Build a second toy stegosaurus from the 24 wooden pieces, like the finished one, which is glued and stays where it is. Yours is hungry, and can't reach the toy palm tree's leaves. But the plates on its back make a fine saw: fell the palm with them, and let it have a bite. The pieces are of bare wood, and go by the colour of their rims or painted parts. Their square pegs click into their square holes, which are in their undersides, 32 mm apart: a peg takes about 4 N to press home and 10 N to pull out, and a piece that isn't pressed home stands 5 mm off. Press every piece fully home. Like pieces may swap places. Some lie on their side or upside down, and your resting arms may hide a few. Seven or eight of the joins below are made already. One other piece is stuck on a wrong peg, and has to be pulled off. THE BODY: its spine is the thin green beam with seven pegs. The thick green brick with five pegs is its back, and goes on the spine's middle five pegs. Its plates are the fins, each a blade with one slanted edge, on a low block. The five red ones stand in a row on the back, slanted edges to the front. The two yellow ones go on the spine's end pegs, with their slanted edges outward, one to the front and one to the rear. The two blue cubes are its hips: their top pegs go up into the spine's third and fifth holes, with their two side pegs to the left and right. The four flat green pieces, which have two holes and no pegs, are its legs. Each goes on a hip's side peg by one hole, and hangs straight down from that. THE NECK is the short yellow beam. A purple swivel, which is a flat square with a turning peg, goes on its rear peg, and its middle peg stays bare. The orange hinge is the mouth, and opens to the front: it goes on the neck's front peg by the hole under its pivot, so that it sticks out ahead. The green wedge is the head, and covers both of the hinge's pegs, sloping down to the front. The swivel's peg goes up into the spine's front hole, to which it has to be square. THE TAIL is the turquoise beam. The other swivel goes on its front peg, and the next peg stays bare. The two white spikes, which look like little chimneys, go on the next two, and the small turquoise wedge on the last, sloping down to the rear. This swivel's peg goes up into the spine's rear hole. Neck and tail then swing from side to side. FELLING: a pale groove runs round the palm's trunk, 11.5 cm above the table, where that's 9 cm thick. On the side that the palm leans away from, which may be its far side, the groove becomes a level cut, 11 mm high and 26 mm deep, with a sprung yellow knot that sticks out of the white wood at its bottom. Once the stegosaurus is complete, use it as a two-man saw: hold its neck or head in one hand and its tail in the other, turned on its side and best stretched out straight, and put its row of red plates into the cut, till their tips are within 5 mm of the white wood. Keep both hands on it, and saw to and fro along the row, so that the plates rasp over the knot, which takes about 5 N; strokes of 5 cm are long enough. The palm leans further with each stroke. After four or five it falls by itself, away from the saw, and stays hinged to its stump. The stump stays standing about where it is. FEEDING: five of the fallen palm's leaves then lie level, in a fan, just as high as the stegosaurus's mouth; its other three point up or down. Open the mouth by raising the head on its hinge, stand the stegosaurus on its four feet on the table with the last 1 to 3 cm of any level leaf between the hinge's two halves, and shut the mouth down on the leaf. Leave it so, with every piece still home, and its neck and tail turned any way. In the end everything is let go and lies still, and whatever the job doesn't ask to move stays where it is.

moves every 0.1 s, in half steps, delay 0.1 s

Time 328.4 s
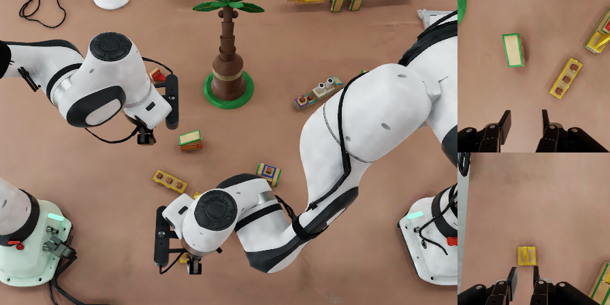C566 R475745293476597498496501600024e580613323 L450725363500600501507501400042e374592300

R490502493
R490502493
R493502492
R495502493
R497502496
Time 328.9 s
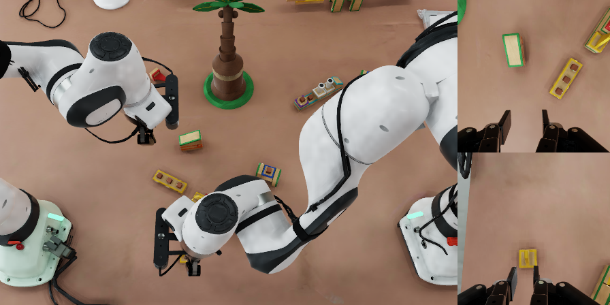C566 R474745292474597498496500600024e580614323 L450725363500600501508501400042e374592300

hold
hold
hold
hold
hold
hold
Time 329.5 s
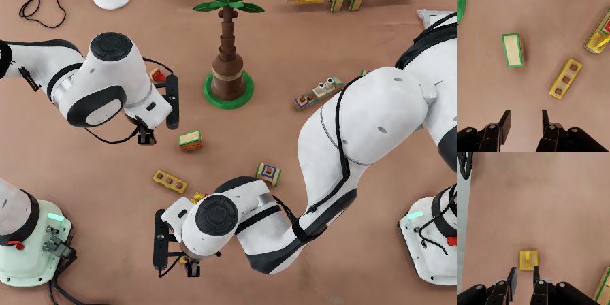C566 R474745292474597499496500600024e579614322 L450725363500600500508500400042e374592300

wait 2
R497510501
R492520503
R488536501
R487544500
R486546497
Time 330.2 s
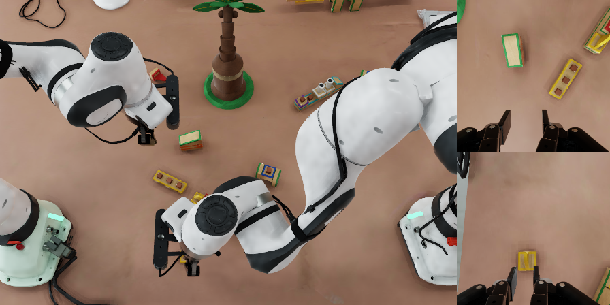C566 R473747293474597499496500600024e578615323 L450725363500600500508500400042e374592301

R486540497
R486532497
R488518498
R490514497
R490514497
